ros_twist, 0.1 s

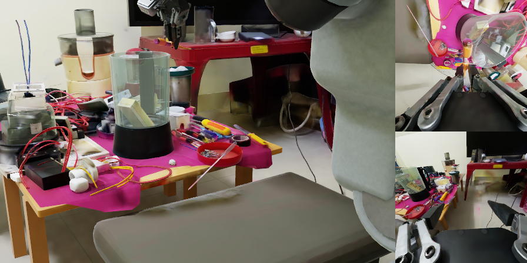R 418 -338 208, 93 24 -30, 25 -97 0, 101. L 553 106 282, 31 -21 -93, 93 26 25, 12. Camera -410 625 398, 82 -50 -29, -52 -85 0

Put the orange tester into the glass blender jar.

right_twist: {linear: {x: 0.000, y: 0.000, z: 0.000}, angular: {x: 0.00, y: 0.00, z: 0.00}}
right_gripper: {position: 0.101}
left_twist: {linear: {x: 0.099, y: 0.099, z: 0.073}, angular: {x: 0.36, y: -0.10, z: -0.43}}
left_gripper: {position: 0.000}
